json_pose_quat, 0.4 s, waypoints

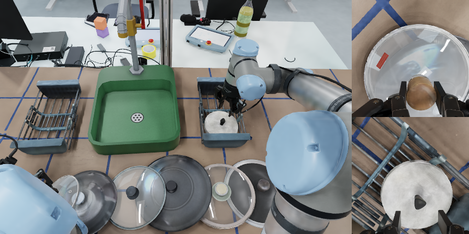R 597 -248 137, 1 1 -100, -76 -65 -2, 50. L 270 393 77, 3 -48 -88, 72 -60 35, 36. Camera -11 -5 869, 62 -4 -79, -2 -100 3
{"right": {"position": [0.597, -0.248, 0.137], "rotation": [0.008, -0.908, 0.420, -0.002], "gripper": 0.050}, "left": {"position": [0.270, 0.393, 0.077], "rotation": [0.233, 0.889, 0.384, -0.085], "gripper": 0.036}}

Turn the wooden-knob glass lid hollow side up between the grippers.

{"right": {"position": [0.597, -0.248, 0.136], "rotation": [0.007, -0.908, 0.420, -0.002]}, "left": {"position": [0.289, 0.383, 0.130], "rotation": [0.232, 0.890, 0.384, -0.085], "gripper": 0.000}}
